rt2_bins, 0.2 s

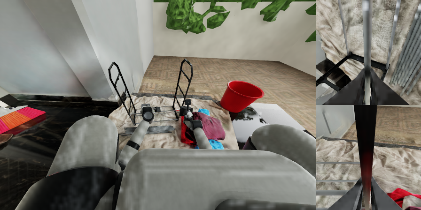R 588 -141 206, 93 14 -33, 14 -99 -2, 11. L 539 168 183, 46 17 -87, -87 -12 -48, 8. Base. Camera 62 61 759, 70 1 -71, 2 -100 1

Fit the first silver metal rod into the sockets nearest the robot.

0 128 128 128 128 128 128 255 128 128 128 128 128 128 255 128 128 128
